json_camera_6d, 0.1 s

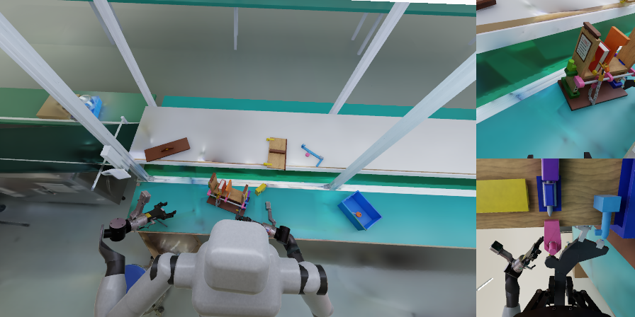R -1 324 1085, -93 -32 16, -3 53 85, 14. L -358 259 1032, 57 -15 81, 76 47 -45, 69. Camera 1196, 2 -49 -87
{"right": {"position": [-0.001, 0.324, 1.085], "rotation": [0.355, -0.789, 0.501, -0.031, 0.526, 0.850], "gripper": 0.014}, "left": {"position": [-0.358, 0.259, 1.032], "rotation": [0.309, -0.872, -0.380, 0.763, 0.466, -0.449], "gripper": 0.069}}

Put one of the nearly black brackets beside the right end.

{"right": {"position": [0.001, 0.322, 1.086], "rotation": [0.353, -0.790, 0.501, -0.028, 0.526, 0.850], "gripper": 0.000}, "left": {"position": [-0.358, 0.259, 1.032], "rotation": [0.310, -0.872, -0.379, 0.763, 0.467, -0.448], "gripper": 0.070}}
